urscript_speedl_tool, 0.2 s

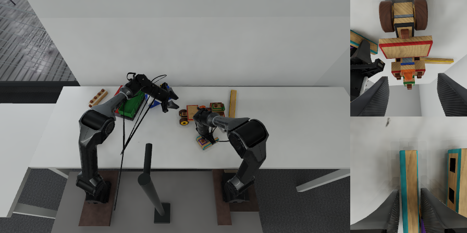R 156 859 441, 20 97 12, 51 0 -86, 23. L 5 730 558, 72 69 5, -5 -2 100, 51. Camera 889, 0 84 54, 100 0 0

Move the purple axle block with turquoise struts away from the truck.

speedl(in_tool([-0.002, 0.004, -0.074, 0.00, 0.00, 0.00]), a=5) # right
rq_move(194) # right
speedl(in_tool([0.000, 0.000, 0.000, 0.00, 0.00, 0.00]), a=5) # left
rq_move(112) # left
